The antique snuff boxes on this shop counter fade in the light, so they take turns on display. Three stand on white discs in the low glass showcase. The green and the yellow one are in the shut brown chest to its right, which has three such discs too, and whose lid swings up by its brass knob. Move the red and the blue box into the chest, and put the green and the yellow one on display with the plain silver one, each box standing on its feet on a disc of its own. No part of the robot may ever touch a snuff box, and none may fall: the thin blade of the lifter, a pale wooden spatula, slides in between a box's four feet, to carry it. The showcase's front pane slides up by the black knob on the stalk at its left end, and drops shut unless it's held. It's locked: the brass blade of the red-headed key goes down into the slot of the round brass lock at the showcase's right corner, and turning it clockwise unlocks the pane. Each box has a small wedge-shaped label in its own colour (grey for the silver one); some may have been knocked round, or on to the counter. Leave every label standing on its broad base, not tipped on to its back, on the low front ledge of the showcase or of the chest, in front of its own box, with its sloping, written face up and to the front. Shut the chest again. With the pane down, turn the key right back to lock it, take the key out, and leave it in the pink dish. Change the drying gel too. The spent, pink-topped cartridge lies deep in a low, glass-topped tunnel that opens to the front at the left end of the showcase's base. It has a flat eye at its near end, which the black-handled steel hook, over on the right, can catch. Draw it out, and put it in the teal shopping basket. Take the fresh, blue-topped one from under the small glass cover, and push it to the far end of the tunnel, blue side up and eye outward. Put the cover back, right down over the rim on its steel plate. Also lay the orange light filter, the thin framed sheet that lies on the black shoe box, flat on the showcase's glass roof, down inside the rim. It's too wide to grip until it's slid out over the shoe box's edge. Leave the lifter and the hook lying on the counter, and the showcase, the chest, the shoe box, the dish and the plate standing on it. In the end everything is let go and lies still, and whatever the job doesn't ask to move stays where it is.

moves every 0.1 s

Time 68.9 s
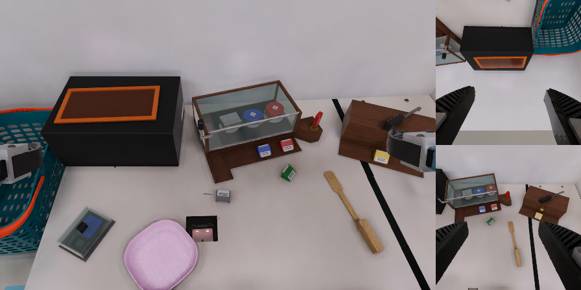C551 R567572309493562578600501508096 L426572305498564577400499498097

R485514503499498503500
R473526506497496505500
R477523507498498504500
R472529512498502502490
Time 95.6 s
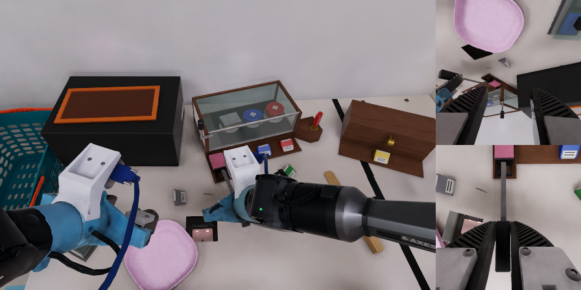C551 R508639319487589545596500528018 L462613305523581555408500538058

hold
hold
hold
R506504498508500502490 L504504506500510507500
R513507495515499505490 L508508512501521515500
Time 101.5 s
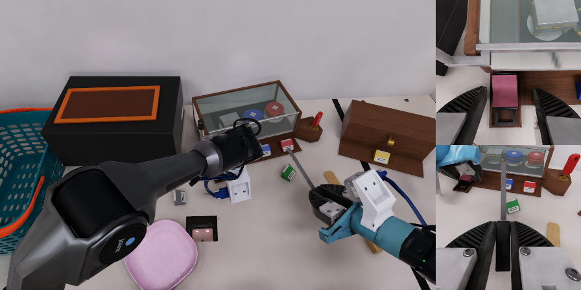C551 R550636325456550574586500551018 L500650355487586548596500526061

L500500500500500499460
L500501500500500499460
L500500500500500500460
L502501500500501499467
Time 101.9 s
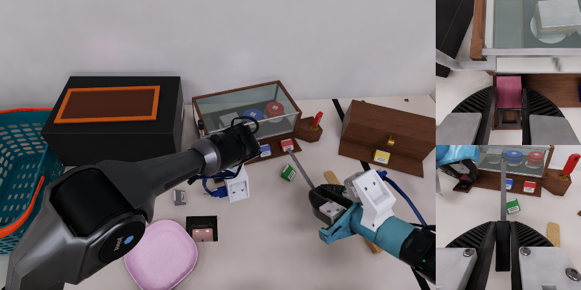C551 R550636325456550574586500551018 L499650356486586548596500527034

L502501499500501500468
L502501499500501500468
L503486494
L504471489500500499490
L494452478503496496490
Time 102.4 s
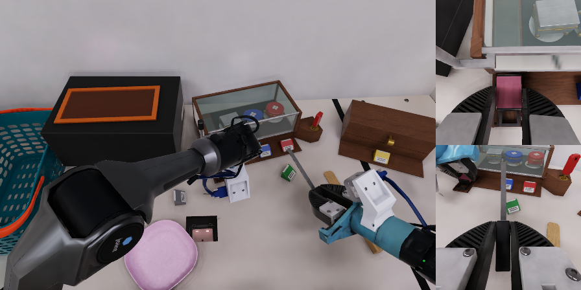C551 R550636325456550574586500551018 L500647354487587548596499526034

L484435470506493492490
L464430463510487488490
L450434460512482485490
L443438460513480483490
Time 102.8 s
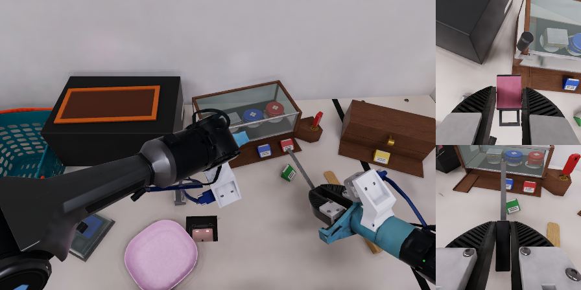C551 R550636325456550574586500551018 L489627342493584554591484538034

L444439463515479482490
L442443468515474480490
L438448471515470478490
L436460477513465478490
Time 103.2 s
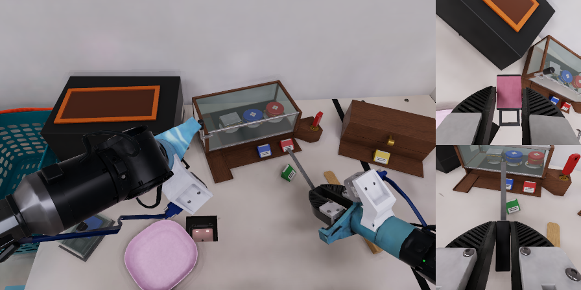C551 R550636325456550574586500551018 L472610332497577564571457556034

L433470482510462478490
L435479488508460478490
L436484491507460478490
L439489493506459478490
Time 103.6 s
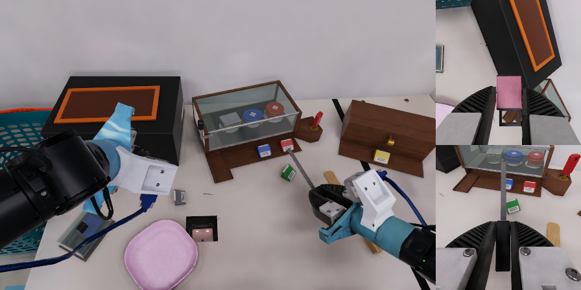C551 R550636325456550574586500551018 L453603329489574567530439573034

L441492494505459479490
L443495494505459478490
L444497494504460477490
L445498493504460477490
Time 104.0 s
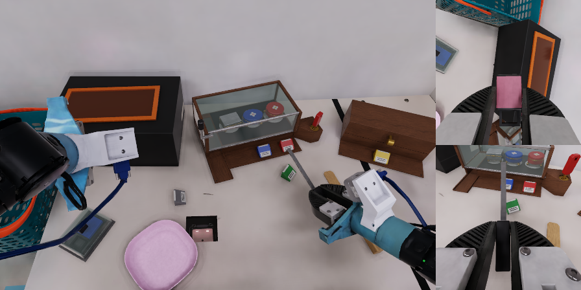C551 R550636325456550574586500551018 L435603329478576562482435573034

L447497494505460477490
L449495495506460476490
L450492497507461476490
L451492498507461476490
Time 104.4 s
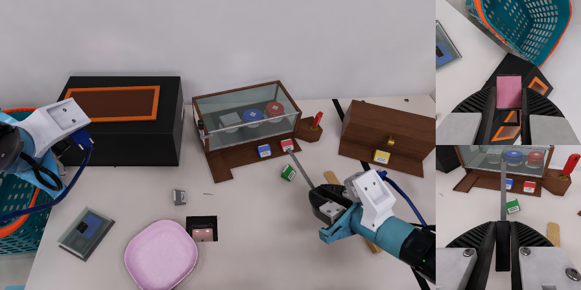C551 R550636325456550574586500551018 L418604327472580553437443553034

L452493500507462477490
L451498502506461477490
L449501504506461477490
L445505508506461477490
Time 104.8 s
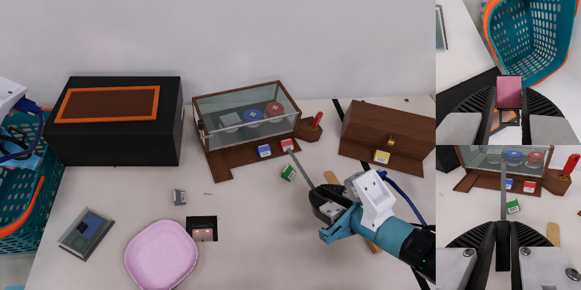C551 R550636325456550574586500551018 L401604329471585544409461517034

L443509511507461477490
L438516519507462479490
L435522526507463480490
L434529535507467484490
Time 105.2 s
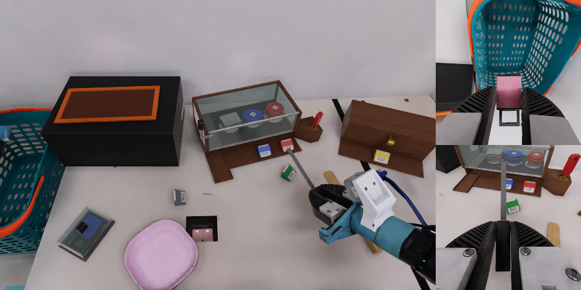C551 R550636325456550574586500551018 L381612335475590536405483475034

L435534540507471487490
L440541540506475489490
L444545538506478491490
L458556528505484493490
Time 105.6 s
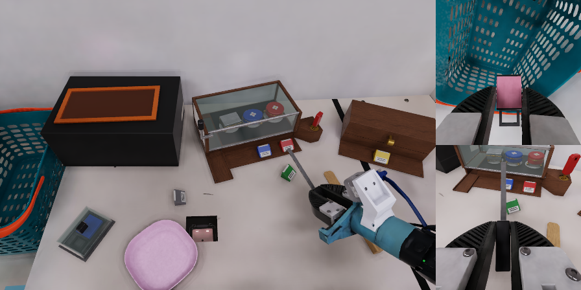C551 R550636325456550574586500551018 L363628348477592533413496450034

L469563520504488496490
L482570512503493498490
L490574506502496499490
L496576503
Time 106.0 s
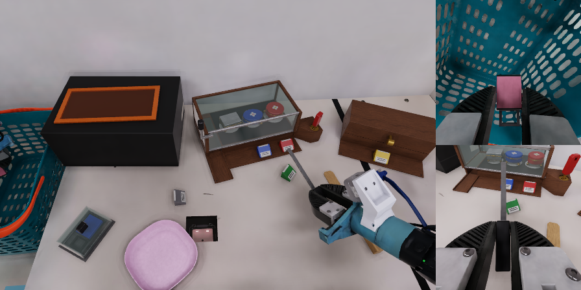C551 R550636325456550574586500551018 L357653352477592533417499444034

L497575502
L496562502
L496550502
L496535502
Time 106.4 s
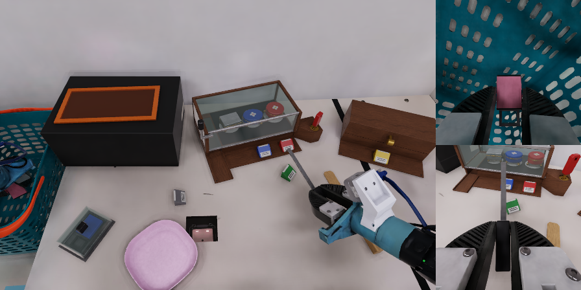C551 R550636325456550574586500551018 L358675352478592533418500443034

L496527502
L496515501
L497506501
L498500500
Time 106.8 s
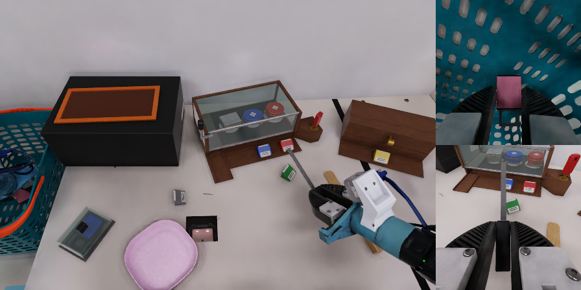C551 R550636325456550574586500551018 L358681352477592533418500443034

L498497500
L497497500
L497498499
L498498500
L498498500
L499498500
L499498500
L499498501
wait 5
L501499500500500500522
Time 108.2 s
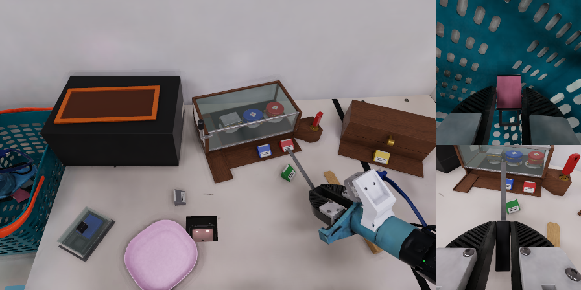C551 R550636325456550574586500551018 L357680352477591533418500443034

L501500500500500500522
L500500500500500500519
hold
hold
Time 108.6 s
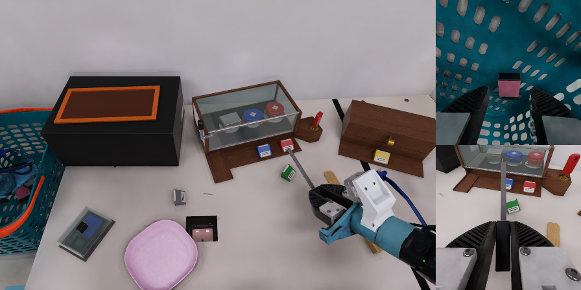C551 R550636325456550574586500551018 L357680352477591533418500443054

hold
hold
L501481500
L502462500
L502437500
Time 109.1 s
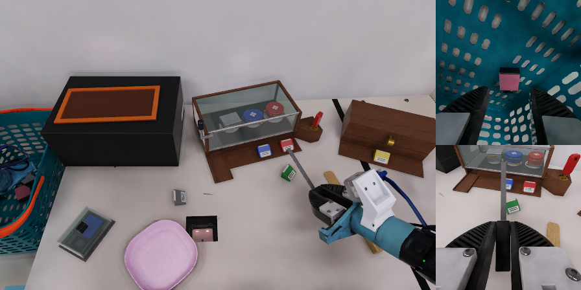C551 R550636325456550574586500551018 L357674352478592533418501443054

L500421499
L500413498
L502412497
L514423483497507500500
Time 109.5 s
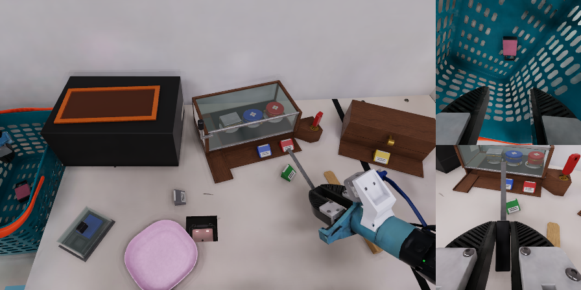C551 R550636325456550574586500551018 L357645353477591535418501443054

L526434470495514500500
L544462454492525500495
L557487443491533499495
L564505437489537498494
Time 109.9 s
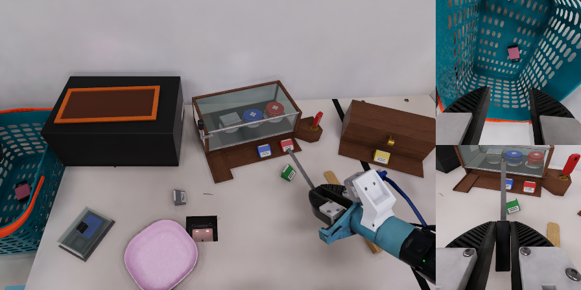C551 R550636325456550574586500551018 L370630339485593534406497467050

L566511435489539498500
L566509436490539499494
L566508436491539499495
L564507438491538498494
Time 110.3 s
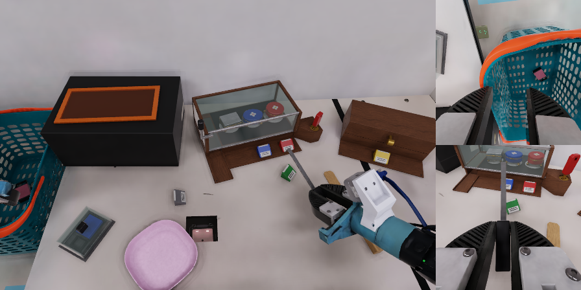C551 R550636325456550574586500551018 L390631317499596528401496510043

L563507440491537498500
L553506450492531498500
L544506458494525498500
L527505474496515498500
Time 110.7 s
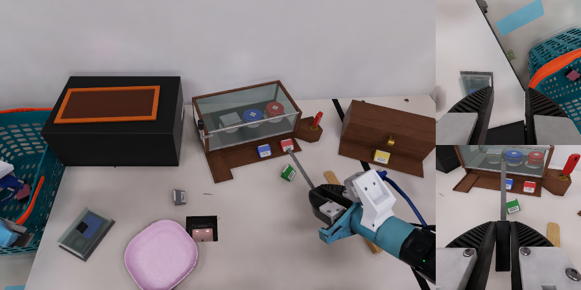C551 R550636325456550574586500551018 L405631301507597521409498541041

L515505486497508498500
L507505494498503498500
L505504496
L505504497
L505504497
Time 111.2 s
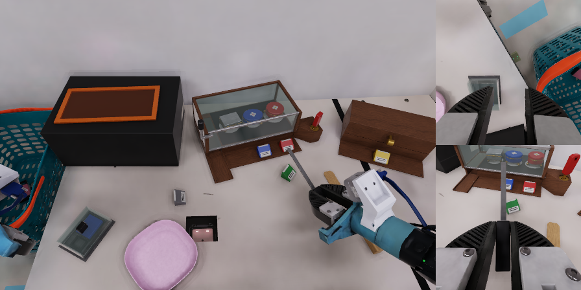C551 R550636325456550574586500551018 L406632299508598520411499545041

L504504498
L503502499
L502501500
hold
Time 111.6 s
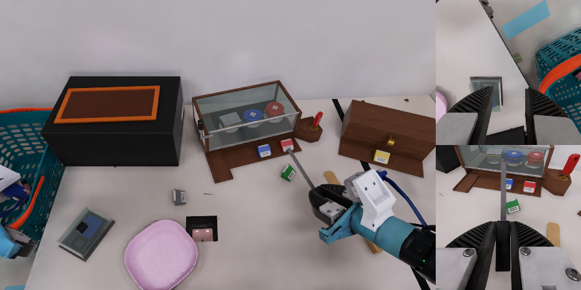C551 R550636325456550574586500551018 L407632299509598519411499545041

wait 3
L511505507
L522509515
L533513523
L537516529
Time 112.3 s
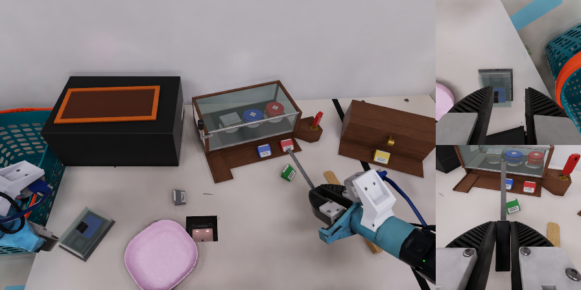C551 R550636325456550574586500551018 L417635303512598519412501548041

L534521529
L529525527499498502500
L516526519
L506525513
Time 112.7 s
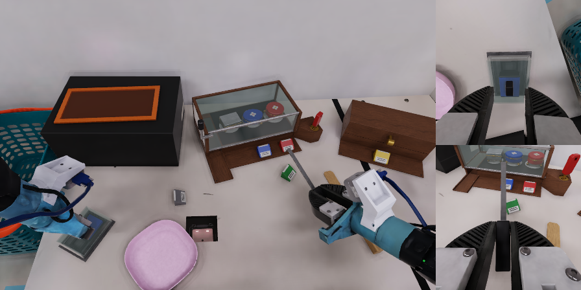C551 R550636325456550574586500551018 L427642309511598517412502547041

L498517507
L496509505
L496504504
L496502503
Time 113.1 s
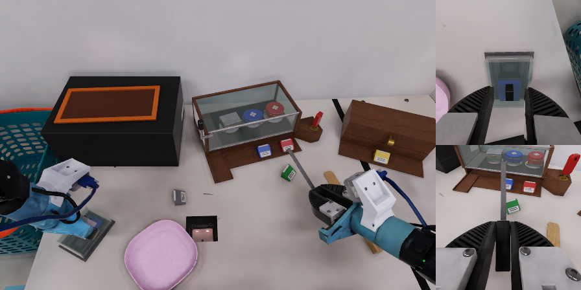C551 R550636325456550574586500551018 L427645310511598518411501546041

L496502502
L496502502
L496502502
L498501501
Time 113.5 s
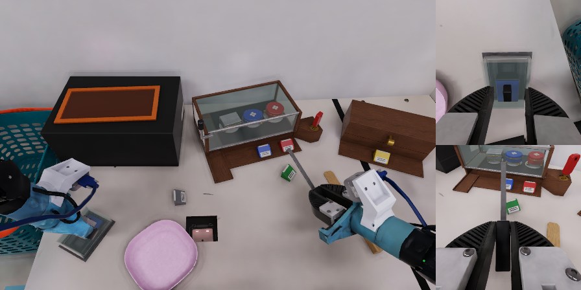C551 R550636325456550574586500551018 L427645311510598518411500546041

L499501501
hold
hold
hold
hold
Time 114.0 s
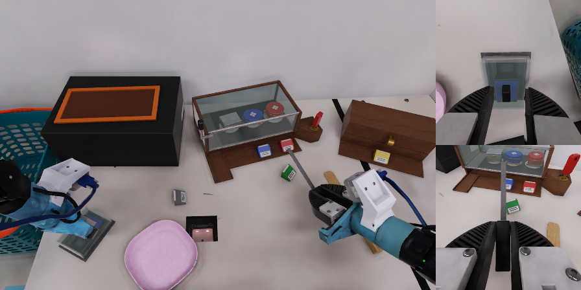C551 R550636325456550574586500551018 L426645311509598518411500546041

L500500500500500500460
L500500500500500500460
L500500500500500500474
L500500500500500500491
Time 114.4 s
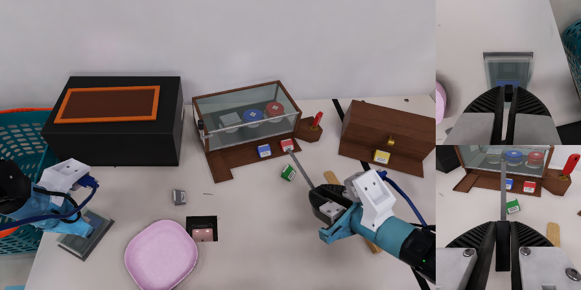C551 R550636325456550574586500551018 L427645311509598518411500546011

L500500500500500500491
L500500500500500500491
L500489500
L500479500
L502467503
L503459508
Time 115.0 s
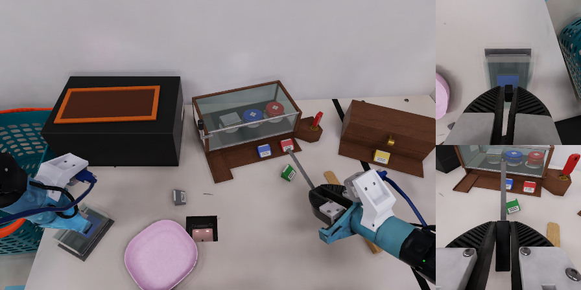C551 R550636325456550574586500551018 L427640312509598517411501546011

L512468524
L519480538
L524492549
L526498552
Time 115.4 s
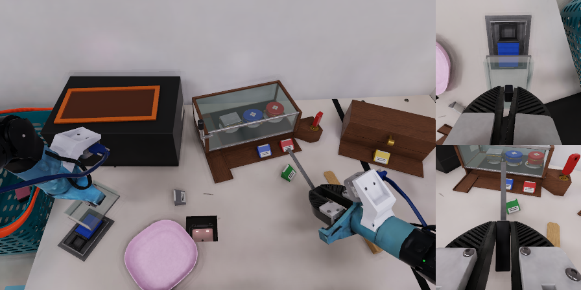C551 R550636325456550574586500551018 L433635323509598517412500547011

L523505548
L521509544
L513515530
L507518519
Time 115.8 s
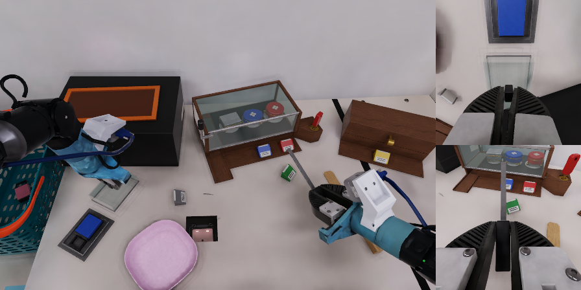C551 R550636325456550574586500551018 L440640335509598515411501546011

L501518510503499500491
L499518506
L500512503
L500504502
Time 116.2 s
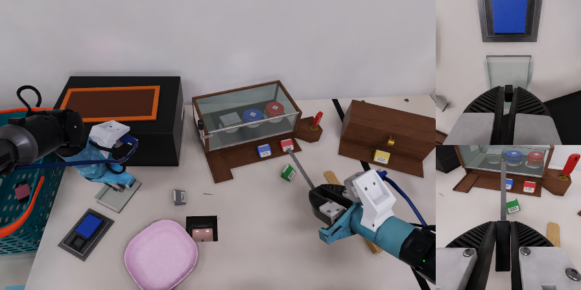C551 R550636325456550574586500551018 L440646336509598517411500546011

L500499502
hold
hold
L500499501501500499525
L500499501501500499525
